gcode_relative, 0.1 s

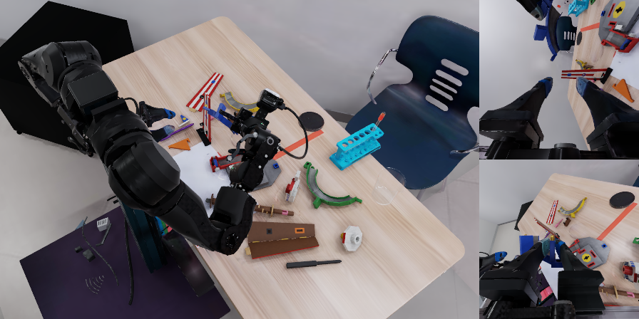R 327 15 243, 32 78 -53, 63 -60 -50, 8. L 181 129 209, 97 -16 -18, -19 -4 -98, 41. Camera -98 -572 1094, 33 47 -82, 83 -56 1

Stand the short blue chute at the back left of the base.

T1 G91 G1 X-3.3 Y4.0 Z-3.0 A0.3 B3.8 C-1.5 S0.0
T2 G91 G1 X4.4 Y-0.5 Z-1.2 A-0.1 B-0.1 C0.4 S41.9
